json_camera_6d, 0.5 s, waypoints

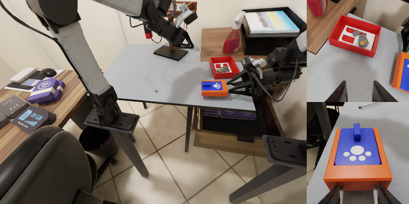R 310 -60 551, -85 23 48, 16 -75 64, 40. L 149 -239 573, 85 28 45, 18 64 -75, 28. Camera 438, -14 -67 -73
{"right": {"position": [0.310, -0.060, 0.551], "rotation": [-0.508, -0.616, -0.602, 0.161, -0.755, 0.636], "gripper": 0.040}, "left": {"position": [0.149, -0.239, 0.573], "rotation": [0.495, -0.718, -0.490, 0.183, 0.637, -0.749], "gripper": 0.028}}

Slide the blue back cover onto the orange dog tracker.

{"right": {"position": [0.310, -0.039, 0.564], "rotation": [-0.484, -0.645, -0.591, 0.158, -0.729, 0.666], "gripper": 0.000}, "left": {"position": [0.149, -0.246, 0.573], "rotation": [0.491, -0.718, -0.493, 0.210, 0.647, -0.733], "gripper": 0.028}}
